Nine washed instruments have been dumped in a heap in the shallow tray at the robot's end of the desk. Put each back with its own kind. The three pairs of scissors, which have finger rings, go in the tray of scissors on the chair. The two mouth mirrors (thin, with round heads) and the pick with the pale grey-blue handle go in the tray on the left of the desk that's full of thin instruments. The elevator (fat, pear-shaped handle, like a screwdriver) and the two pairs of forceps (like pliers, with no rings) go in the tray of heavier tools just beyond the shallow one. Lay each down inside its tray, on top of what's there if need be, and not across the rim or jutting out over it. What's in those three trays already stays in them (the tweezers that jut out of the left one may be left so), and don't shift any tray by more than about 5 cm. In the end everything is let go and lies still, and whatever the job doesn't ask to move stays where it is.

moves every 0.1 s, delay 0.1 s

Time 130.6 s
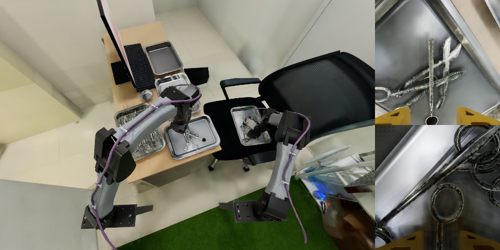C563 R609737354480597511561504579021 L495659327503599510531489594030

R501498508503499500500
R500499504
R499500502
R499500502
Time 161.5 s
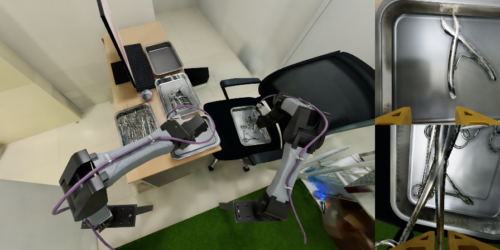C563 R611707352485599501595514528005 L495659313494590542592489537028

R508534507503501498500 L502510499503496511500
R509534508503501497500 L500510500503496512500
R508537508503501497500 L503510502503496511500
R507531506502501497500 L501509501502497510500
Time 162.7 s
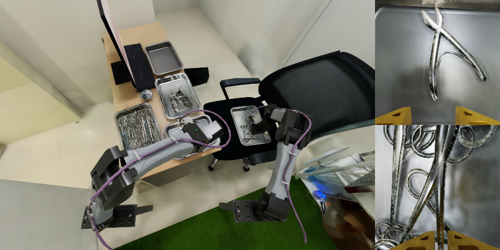C563 R612731352487599502595512528005 L502663314483587545592498539028

R504509504 L495503500500499503500
R503511502 L497503500
R503510501 L499502500
R503507502501501499517
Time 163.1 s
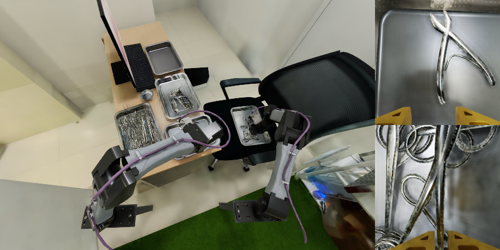C563 R613733353487599503595512528005 L500664314480587546592501539028

R503503503501501499517
R503501504501501499511
R503501503
R503502502
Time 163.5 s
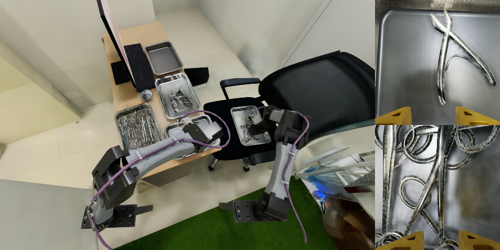C563 R613734353487599503595512528021 L500664314479587546592501540028

R502503500
R502503499
R502502499
hold
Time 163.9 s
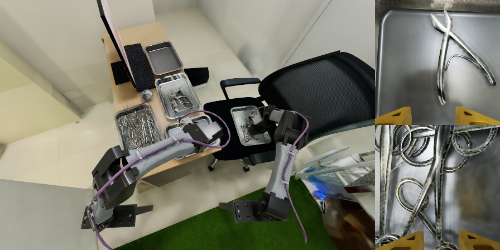C563 R613735353487599504595511528021 L500664314479587546592501540028

hold
hold
hold
hold
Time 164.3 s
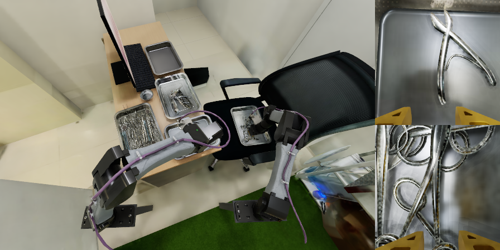C563 R613735353488599504596511527021 L500664314479587545592501540028

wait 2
R500490501 L501510504
R500481500 L502521508
R500467500 L502527509
R500452500501500502500 L504528510
R500445500 L502524510
R500436501501500503500 L500520510
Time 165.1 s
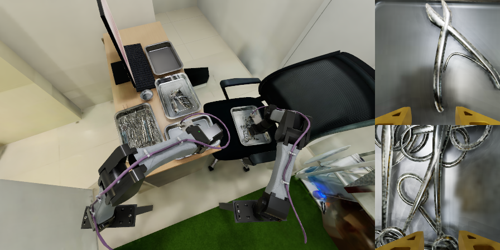C563 R614731353488599504596511527021 L501670315478587545592502540028

R498435499501500505500 L499519509
R494437493500499507500 L499519508
R491451491499499507500 L499516506
R487450491499498509500 L499515506
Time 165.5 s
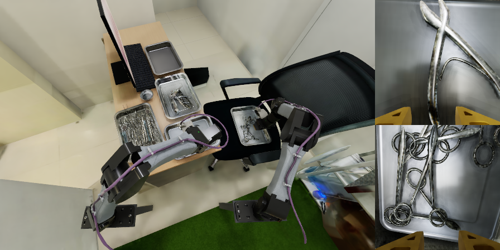C563 R616716355488599507596510526021 L501674316479587545591501540028

R484448490499498510500 L498513506
R482440491500498511500 L498514506
R486446495501498509500 L497513505
R485442496503497510500 L497513504
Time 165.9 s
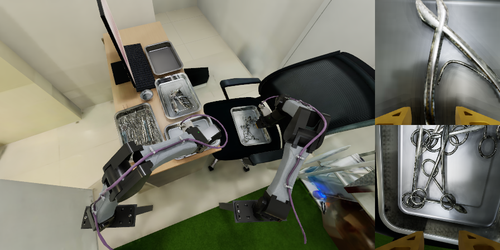C563 R615707353483598505596515525021 L501676317479587545591501540028

R482441496503497511500 L497512504
R480435495503497512500 L497513504
R483441498504497509500 L497512504
R481439498504497509500 L497511503
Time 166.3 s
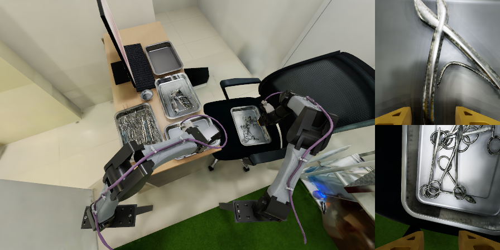C563 R612697352477597505595521525021 L501678317479587545591501540028

R477439496504498510500 L497509503
R473435494504498512500 L497508502
R476443495504498510500 L497508502
R473442495504498510500 L497508502
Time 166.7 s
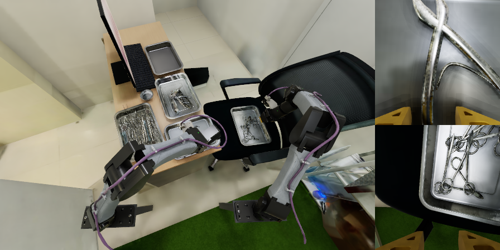C563 R609685352471595507593526525021 L501679318479587546592501540028

R468442494504498511500 L498506502
R463438492504498512500 L499504501
R467445494504498511500 L498504500
R462445494504498511500 L498504500
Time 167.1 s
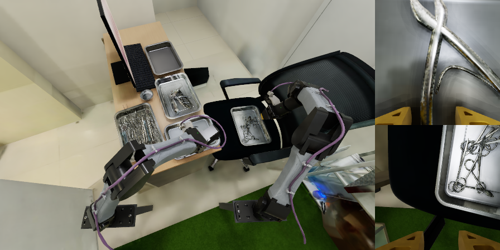C563 R605676351466594508592531526021 L501679318480586546592501539028

R459446492503498511500 L497504499
R454444490503498512500 L497504499
R460450491503499510500 L497504499
R458452489503499511500 L497504498
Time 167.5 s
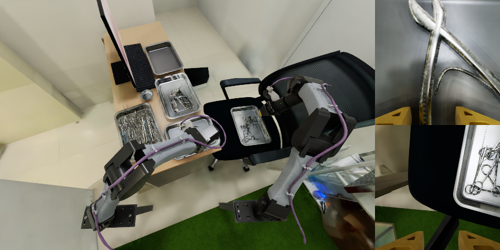C563 R598667351461592510590535527021 L501679319480586547592500539028

R455455486502500511500 L497504498
R449455483501499512500 L497504498
R456462483501499511500 L497504498
R454464483501499511500 L497504498
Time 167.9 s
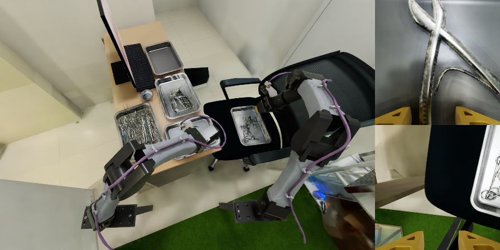C563 R589658350457589513588538528021 L501679319480586547592500539028

R455468482500500511500 L497504498
R454469483500499510500 L497504498
R456468486502499510500 L497504498
R467472488503499509500 L497504498
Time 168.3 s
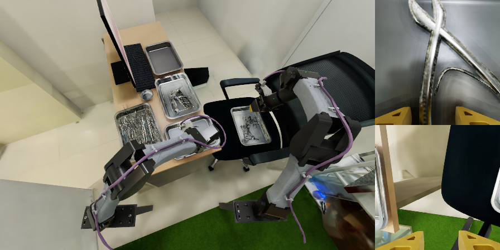C563 R577653347452587511585543528021 L501679319480586547592500539028

R473475489503500508500 L497504498
R475477491503500507500 L497504498
R473478492503499507500 L497504498
R473478492504498506500 L497504498
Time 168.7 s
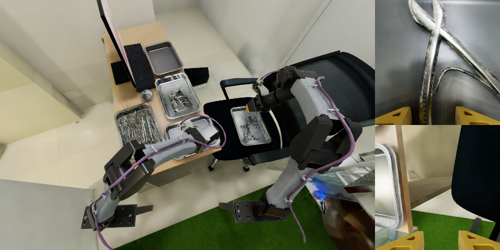C563 R574651346450586511585546526021 L501679319480586547592500539028

R475478492504498506500 L497504498
R477478492504499506500 L497504498
R478478493505499506500 L497504498
R478478492505498506500 L497504498
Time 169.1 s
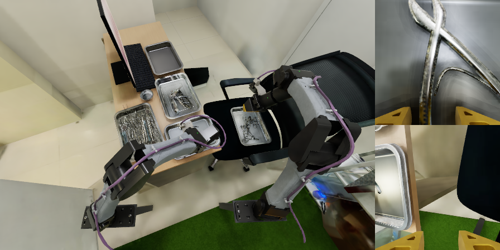C563 R570650345449586511584547526021 L501679319480586547592500539028

R480479493505498506500 L497504498
R482480494504498506500 L497504498
R485482493504498506500 L497504498
R486482493504498506500 L497504498
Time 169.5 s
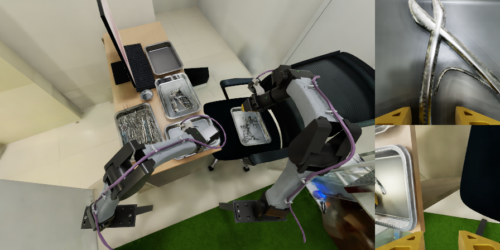C563 R568649345449585511584547526021 L501679319480586547592500539028

R486482493504498505500 L497504498
R486482493504498505500 L497504498
R488484495504498504500 L497504498
R492489497503498503500 L497504498
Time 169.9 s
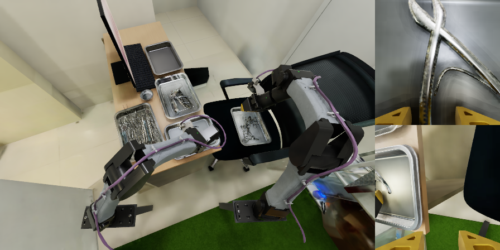C563 R566645344446583513582549528021 L501679319480586547592500539028

R496496499 L497504498
R499502499 L497504498
R500503499 L497504498
R501503500 L497504498
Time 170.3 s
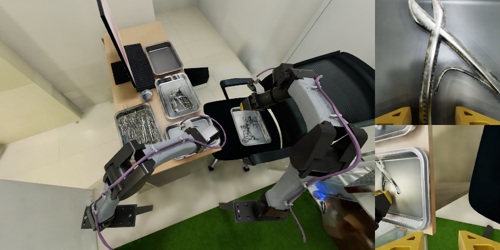C563 R565644343444582513581550529021 L501679319480586547592500539028

L497504498
L497504498
L497504498
L497504498
L497504498
L497504498
L497504498498501500495
L497504498498501500495
L497504498498500500492
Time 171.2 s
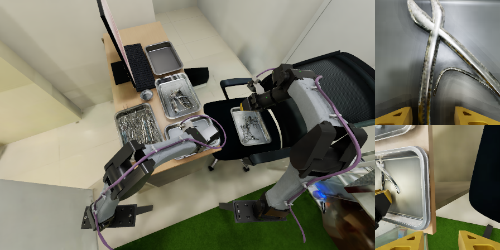C563 R565644343444582513581550529021 L501679319480586547592500538024

L496504497498500500492
L496504496497500500492
L497504496497500500492
L498504496497500500493
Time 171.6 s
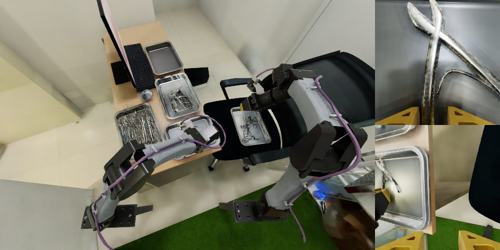C563 R565644343444582513581550530021 L501679319480585548592500538015

L498504496497500500495
L499504495497500500495
L498504495497500500495
L499504495497500500495
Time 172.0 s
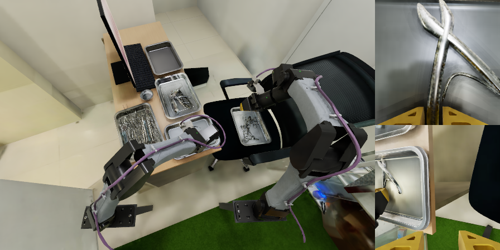C563 R565644343444582513581550530021 L501679320480585548592500538009

L499504495497500500495
L499504495497500500495
L499497495497500500506
L499490495497500500500
L499477495
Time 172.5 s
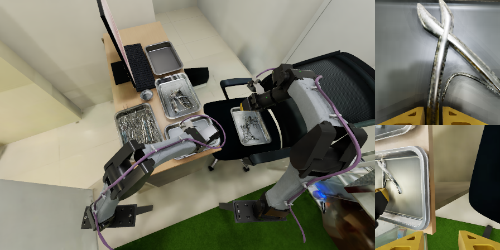C563 R565644343444582513581550530021 L501679320480585548592500538009

L498464496
L499445495
L501427498
L503415502503500497500
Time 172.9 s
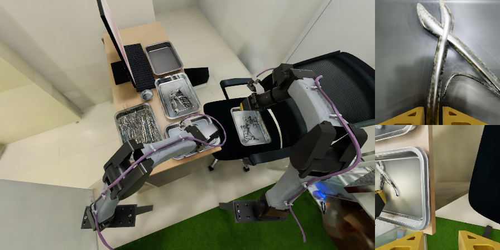C563 R565644343444582513581550530021 L500677318478588542592505538009

L502427504505500497500
L498427501505500497500
L496441500505500498500
L497449502505500498500
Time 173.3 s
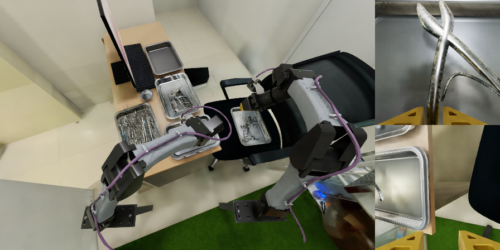C563 R565644343445582513581550530021 L501664318478589541592505538009

L498456502506500497500
L499458503507500497500
L501459505507500496500
L502459505508500495500
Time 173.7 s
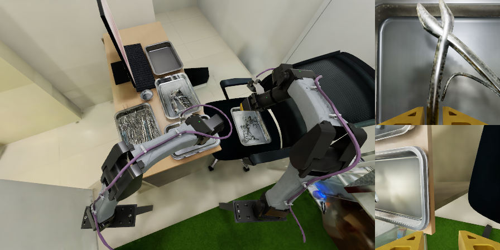C563 R565644343445582513581550530021 L500663317477589540592507538009

L502462505508500495500
L501470504507500497500
L500483504505500499500
L500497503
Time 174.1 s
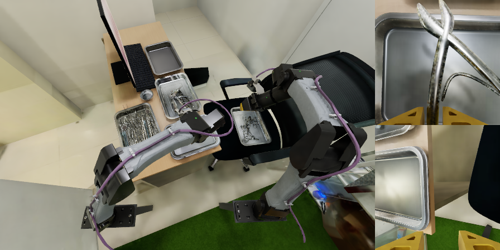C563 R565644343445582513581550530021 L501653318482588544592500538009

L499506500
L500506500
L500506500
L500507500
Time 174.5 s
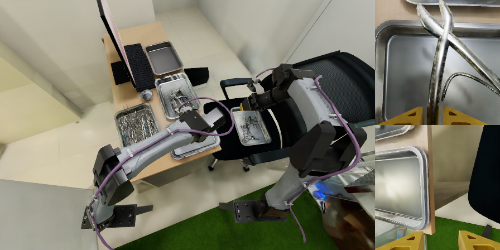C563 R565644343445582513581550530021 L501651319481587546592499539009

L500507500
L500507499
L500507500
L500507500
L500506500
L501506500
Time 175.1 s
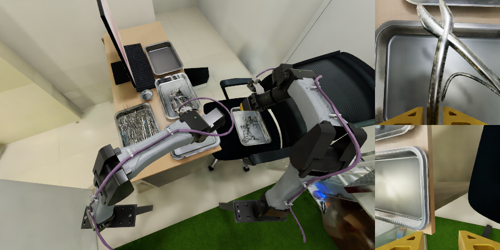C563 R565644343445582513581550530021 L500652319481587546592500539009

L501505500
L501504501
L501504501
L502503501
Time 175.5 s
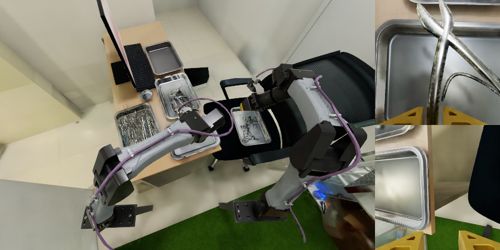C563 R565644343445582513581550530021 L500652319480587546592501539009

L501503500
L501502500
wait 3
L498501514500503500500
L495502526500506500500
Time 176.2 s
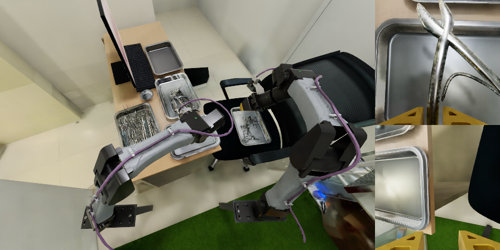C563 R565644343445582513581550530021 L500653319480587546593502538009

L492503539500510501500
L491501547500512500500
L494499546500514499500
L500496545501518498500
